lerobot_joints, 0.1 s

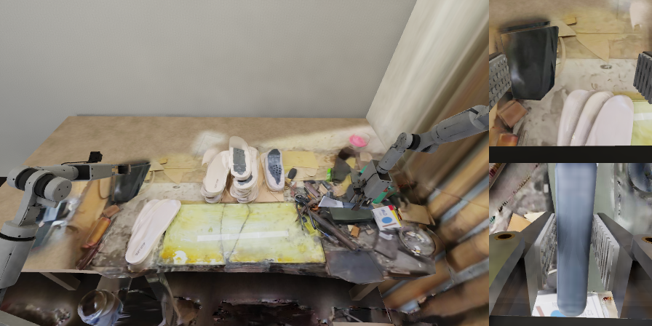R joints -30 57 148 46 -30 33 -94, 587 -431 104, 1 10 -99, 100 -10 0, 25. L joints 68 98 -92 -108 3 80 -20, 593 430 292, 73 -1 -69, 1 -100 3, 81. Torso joints 153. Base. Camera 57 1 857, 71 0 -71, 0 -100 0
{"right_j1.pos": -30.1, "right_j2.pos": 57.3, "right_j3.pos": 147.8, "right_j4.pos": 45.7, "right_j5.pos": -30.3, "right_j6.pos": 33.4, "right_j7.pos": -93.5, "right_grip.pos": 32, "left_j1.pos": 67.8, "left_j2.pos": 97.9, "left_j3.pos": -91.8, "left_j4.pos": -107.6, "left_j5.pos": 2.9, "left_j6.pos": 80.1, "left_j7.pos": -19.9, "left_grip.pos": 100, "t1.pos": 153.3, "forward.pos": 0.0, "left.pos": 0.0, "turn_left.pos": 0.0}

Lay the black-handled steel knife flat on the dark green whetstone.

{"right_j1.pos": -33.6, "right_j2.pos": 57.3, "right_j3.pos": 150.8, "right_j4.pos": 40.7, "right_j5.pos": -28.2, "right_j6.pos": 36.3, "right_j7.pos": -101.6, "right_grip.pos": 0, "left_j1.pos": 67.8, "left_j2.pos": 97.9, "left_j3.pos": -91.8, "left_j4.pos": -107.6, "left_j5.pos": 2.9, "left_j6.pos": 80.1, "left_j7.pos": -19.9, "left_grip.pos": 100, "t1.pos": 153.3, "forward.pos": 0.0, "left.pos": 0.0, "turn_left.pos": 0.0}
